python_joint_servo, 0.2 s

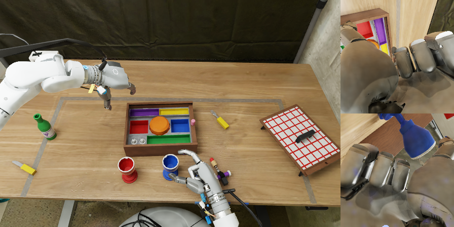R joints -87 -6 -3 -92 -32 40 -7, 391 -37 90, 35 90 -26, -93 36 0, 76, tips -74 -121 228, -72 -212 229, -31 -147 129, -10 -149 125, 9 -156 118. L joints 8 55 45 -94 44 -39 -31, 595 169 212, 26 22 -94, 70 -72 2, 85, tips -63 117 219, -64 218 219, -20 149 122, 1 151 118, 20 157 110. Camera 26 -13 889, 59 0 -80, -1 -100 0
right.servo_j([-1.523, -0.107, -0.049, -1.600, -0.565, 0.690, -0.120])
right.gripper.move(0.076)
right.move_thumb(-0.074, -0.121, 0.228)
right.move_index(-0.072, -0.212, 0.229)
right.move_middle(-0.031, -0.147, 0.129)
right.move_ring(-0.010, -0.149, 0.125)
right.move_little(0.009, -0.156, 0.118)
left.servo_j([0.134, 0.954, 0.779, -1.643, 0.768, -0.684, -0.549])
left.gripper.move(0.085)
left.move_thumb(-0.063, 0.117, 0.219)
left.move_index(-0.064, 0.218, 0.219)
left.move_middle(-0.020, 0.149, 0.122)
left.move_ring(0.001, 0.151, 0.118)
left.move_little(0.020, 0.157, 0.110)

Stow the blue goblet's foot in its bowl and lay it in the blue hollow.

right.servo_j([-1.506, -0.096, -0.063, -1.575, -0.583, 0.689, -0.134])
right.gripper.move(0.079)
right.move_little(0.009, -0.156, 0.117)
left.gripper.move(0.087)
left.move_thumb(-0.062, 0.117, 0.219)
left.move_index(-0.064, 0.217, 0.219)
left.move_middle(-0.020, 0.150, 0.122)
